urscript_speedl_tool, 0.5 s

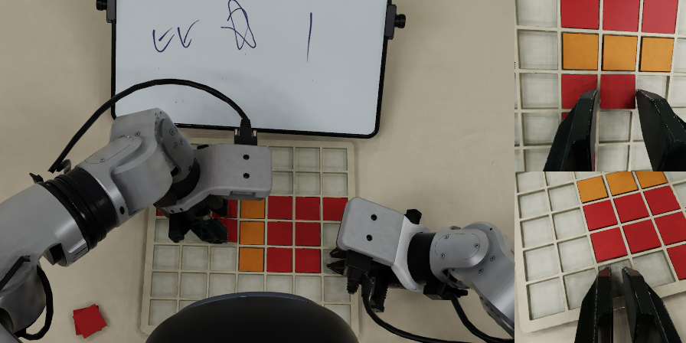R 98 850 262, -69 70 19, 26 -1 97, 8. L -23 842 298, 38 92 -12, 1 -13 -99, 28. Camera 864, 2 92 39, 100 -2 0

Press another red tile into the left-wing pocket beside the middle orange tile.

speedl(in_tool([0.000, 0.000, 0.000, 0.00, 0.00, 0.00]), a=5) # right
rq_move(230) # right
speedl(in_tool([0.001, -0.002, -0.002, 0.00, 0.00, 0.00]), a=5) # left
rq_move(152) # left
